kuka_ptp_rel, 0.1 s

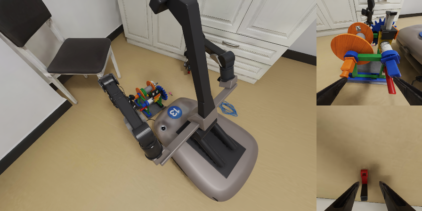R joints -23 162 -90 -25 1 -140, 355 -564 72, 19 -25 -95, 86 51 4, 42. L joints -9 144 -69 -21 -40 79, 337 143 189, 0 -71 -71, -100 1 0, 95. Camera -182 429 1061, 38 -38 -85, -71 -71 0

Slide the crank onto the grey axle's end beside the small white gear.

R: PTP_REL {A1 -0.05, A2 0.37, A3 -0.55, A4 0.14, A5 -0.37, A6 -0.18}
R: GRIP(41.9)
L: GRIP(95.5)
